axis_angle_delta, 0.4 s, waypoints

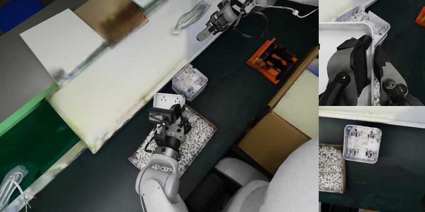R 439 -256 306, 46 11 -88, 10 -99 -7, 120. L 353 -64 160, 43 -89 -16, -83 -46 33, 2. Camera 254 143 767, 24 -25 -94, -72 -69 0

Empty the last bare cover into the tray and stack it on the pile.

right position: 0.0 -0.1 0.0; rotation: -0.54 -0.64 -0.55 0.1; gripper: 12.1
left position: 0.7 -6.1 -0.7; rotation: 0.65 -0.26 -0.71 18.5; gripper: 0.0
